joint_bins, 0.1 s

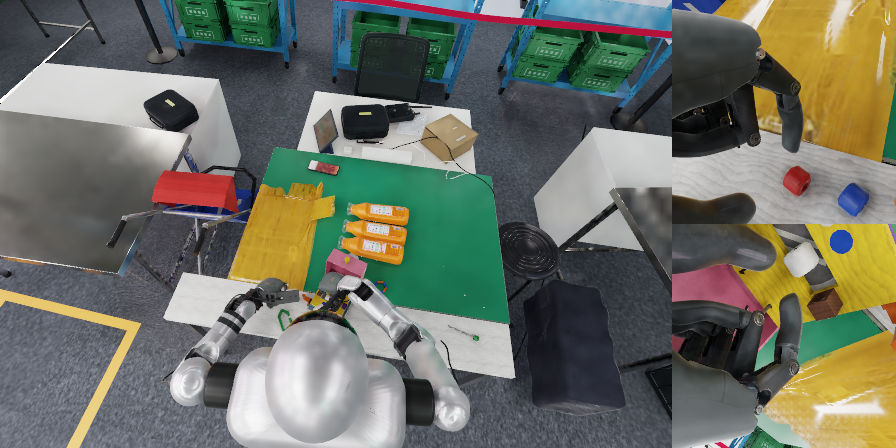R joints -44 2 59 -60 64 29 -16, 394 15 82, 5 13 -99, 36 92 14, 20, tips 20 107 113, 9 127 137, -4 97 79, -24 102 82, -45 98 76. L joints -14 22 -27 -86 -35 -24 8, 384 195 53, 6 -36 -93, -90 39 -21, 36, tips 0 -99 123, -5 -133 143, -11 -95 78, -31 -98 78, -52 -94 71. Camera -85 -23 1341, 54 2 -84, 8 -100 3

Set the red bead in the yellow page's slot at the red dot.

128 128 128 128 128 128 128 58 128 128 128 128 128 128 128 128 128 128 128 128 128 128 128 125 125 126 139 125 133 123 95 128 128 128 128 128 128 128 128 128 128 128 128 128 128 128
